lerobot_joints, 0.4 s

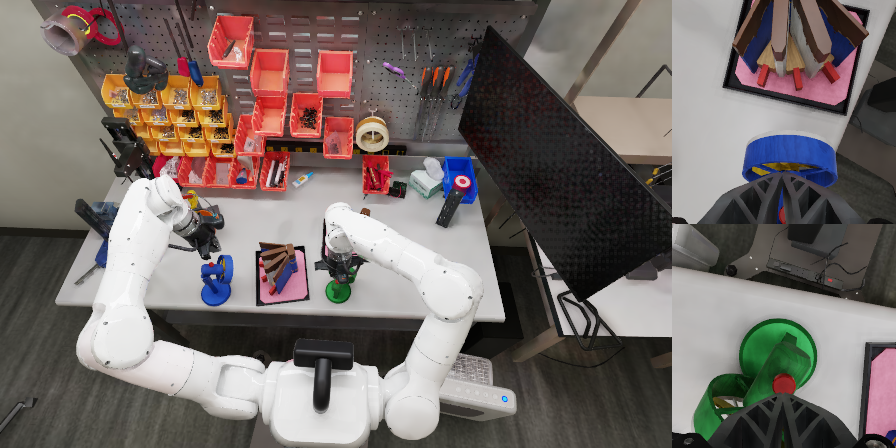R joints 50 -74 -35 -93 35 -46 71, 368 -13 151, -5 1 -100, -22 98 2, 0. L joints 93 48 -93 -82 -62 22 -88, 374 348 268, 10 -22 -97, -91 -41 0, 0. Camera -113 -34 1198, 54 3 -84, 7 -100 1
{"right_j1.pos": 49.6, "right_j2.pos": -74.3, "right_j3.pos": -34.9, "right_j4.pos": -92.7, "right_j5.pos": 35.1, "right_j6.pos": -46.5, "right_j7.pos": 71.1, "right_grip.pos": 0, "left_j1.pos": 93.1, "left_j2.pos": 48.4, "left_j3.pos": -93.4, "left_j4.pos": -82.5, "left_j5.pos": -62.2, "left_j6.pos": 22.0, "left_j7.pos": -88.3, "left_grip.pos": 0}

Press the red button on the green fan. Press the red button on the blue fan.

{"right_j1.pos": 49.6, "right_j2.pos": -74.3, "right_j3.pos": -34.9, "right_j4.pos": -92.7, "right_j5.pos": 35.1, "right_j6.pos": -46.5, "right_j7.pos": 71.1, "right_grip.pos": 0, "left_j1.pos": 93.0, "left_j2.pos": 55.2, "left_j3.pos": -87.6, "left_j4.pos": -88.4, "left_j5.pos": -61.1, "left_j6.pos": 18.6, "left_j7.pos": -84.0, "left_grip.pos": 0}
